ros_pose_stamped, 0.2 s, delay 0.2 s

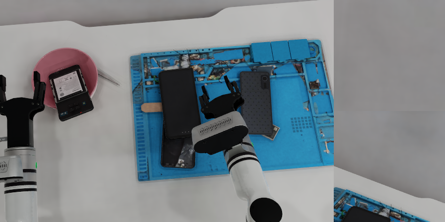R 468 -127 94, 90 4 -44, 20 -92 34, 46. L 501 273 170, 100 -2 6, -2 -100 5, 62. Camera 162 19 939, 30 -4 -95, -12 -99 0
right_pose: {position: {x: 0.4676, y: -0.1266, z: 0.0937}, orientation: {x: 0.830, y: 0.178, z: 0.520, w: 0.090}}
right_gripper: {position: 0.0458}
left_pose: {position: {x: 0.5015, y: 0.2735, z: 0.1699}, orientation: {x: 0.684, y: 0.010, z: 0.729, w: 0.025}}
left_gripper: {position: 0.0620}

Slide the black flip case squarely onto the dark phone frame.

right_pose: {position: {x: 0.4670, y: -0.0732, z: 0.0828}, orientation: {x: 0.858, y: 0.245, z: 0.451, w: 0.033}}
right_gripper: {position: 0.0454}
